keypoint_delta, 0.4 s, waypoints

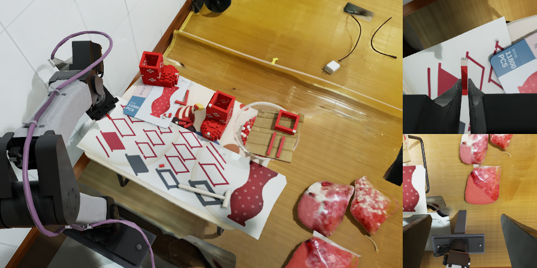R 362 488 155, 24 86 45, 89 0 -46, 87. L -251 724 428, -24 88 41, 75 -10 65, 7. Camera 800, 1 89 45, 100 -1 0

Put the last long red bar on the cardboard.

R500500500500500500500500500 L623450558543499506546498529
